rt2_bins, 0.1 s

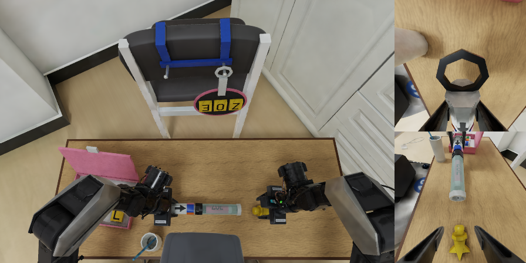R 290 -181 389, -1 49 -87, 100 2 0, 51. L 284 91 387, 4 -41 -91, 100 1 4, 32. Camera 160 -1 1276, 41 3 -91, 2 -100 -2

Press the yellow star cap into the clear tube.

0 127 124 126 131 128 129 113 128 128 128 128 128 128 205
